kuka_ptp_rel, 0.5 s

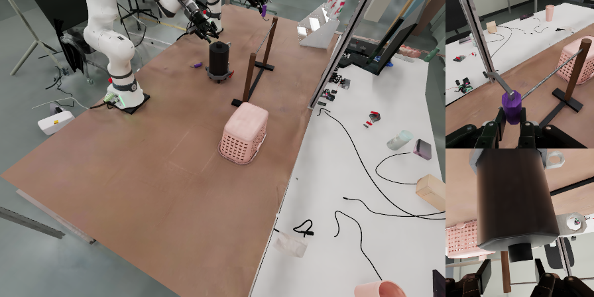R joints 85 14 -4 -121 -64 103 -39, 293 -47 257, 85 -26 -45, 35 93 11, 60. L joints -21 -8 -15 -137 26 183 -23, 513 117 408, 66 -47 -59, -61 -79 -6, 21. Camera 861 -1149 871, -22 54 -81, 89 44 6

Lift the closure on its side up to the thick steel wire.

R: PTP_REL {A1 4.11, A2 1.75, A3 -3.51, A4 0.97, A5 -1.98, A6 -1.02, A7 -5.04}
R: GRIP(59.7)
L: GRIP(0.0)
